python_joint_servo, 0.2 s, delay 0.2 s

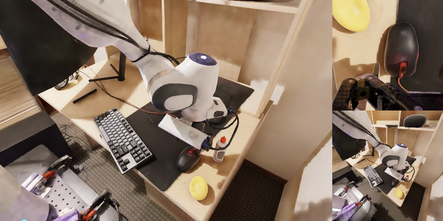R joints -25 19 -6 -126 8 146 -36, 472 -287 93, 1 3 -100, 6 100 3, 88. Camera 89 -464 619, 61 45 -65, 58 -81 -1
arm.servo_j([-0.443, 0.327, -0.112, -2.208, 0.134, 2.541, -0.635])
arm.gripper.move(0.088)

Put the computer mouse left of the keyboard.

arm.servo_j([-0.415, 0.340, -0.134, -2.210, 0.093, 2.559, -0.575])
arm.gripper.move(0.089)
